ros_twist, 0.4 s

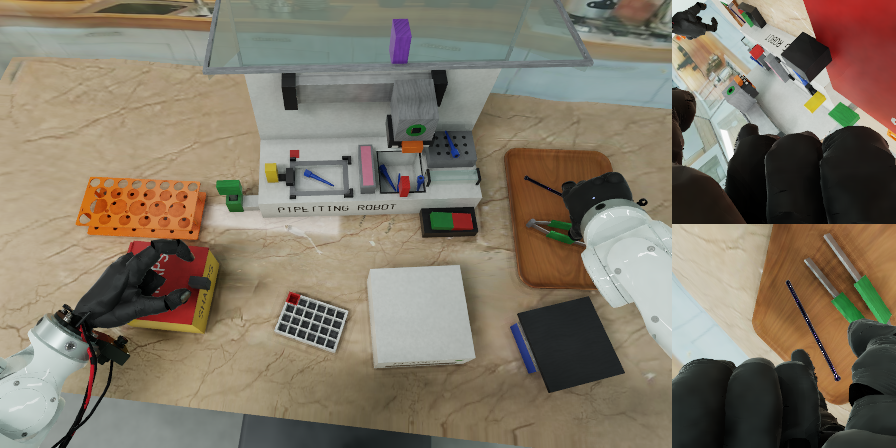R 527 -390 91, 6 -27 -96, -98 15 -10, 41, tips -35 -110 188, -16 -165 204, -24 -119 108, -11 -113 98, 0 -120 88. L 336 236 165, 12 -97 -20, 99 13 -3, 39, tips -49 128 201, -38 170 196, -32 128 106, -16 126 95, -5 130 83. Camera 164 13 777, 41 3 -91, 9 -100 1

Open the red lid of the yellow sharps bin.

right_twist: {linear: {x: 0.000, y: 0.000, z: 0.000}, angular: {x: 0.00, y: 0.00, z: 0.00}}
right_gripper: {position: 0.043}
right_thumb: {thumb_x: 0.000, thumb_y: 0.000, thumb_z: 0.000}
right_index: {index_x: 0.000, index_y: 0.000, index_z: 0.000}
right_middle: {middle_x: 0.000, middle_y: 0.000, middle_z: 0.000}
right_ring: {ring_x: 0.000, ring_y: 0.000, ring_z: 0.000}
right_little: {little_x: 0.000, little_y: 0.000, little_z: 0.000}
left_twist: {linear: {x: 0.025, y: 0.026, z: -0.106}, angular: {x: 1.15, y: 0.38, z: -0.11}}
left_gripper: {position: 0.041}
left_thumb: {thumb_x: 0.000, thumb_y: 0.000, thumb_z: 0.000}
left_index: {index_x: 0.000, index_y: 0.000, index_z: 0.000}
left_middle: {middle_x: 0.000, middle_y: 0.000, middle_z: 0.000}
left_ring: {ring_x: 0.000, ring_y: 0.000, ring_z: 0.000}
left_little: {little_x: 0.000, little_y: 0.000, little_z: 0.000}
